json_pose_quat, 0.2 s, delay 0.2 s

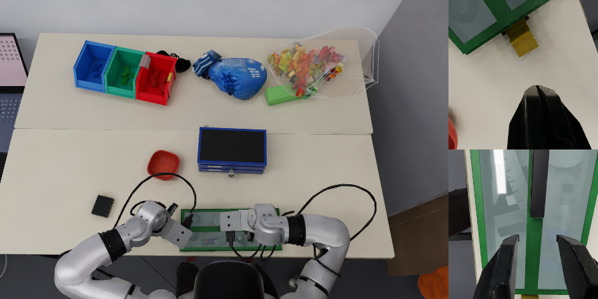R 217 -56 78, 1 14 -99, 100 7 2, 28. L 207 175 91, 2 -1 -100, -87 49 -2, 0. Camera 63 20 1018, 37 0 -93, 3 -100 2
{"right": {"position": [0.217, -0.056, 0.078], "rotation": [0.043, -0.679, -0.731, -0.056], "gripper": 0.028}, "left": {"position": [0.207, 0.175, 0.091], "rotation": [0.005, -0.504, 0.864, -0.010], "gripper": 0.000}}

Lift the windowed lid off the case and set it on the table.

{"right": {"position": [0.215, -0.019, 0.072], "rotation": [0.055, -0.689, -0.720, -0.063], "gripper": 0.030}, "left": {"position": [0.206, 0.181, 0.098], "rotation": [0.003, -0.398, 0.918, -0.004]}}
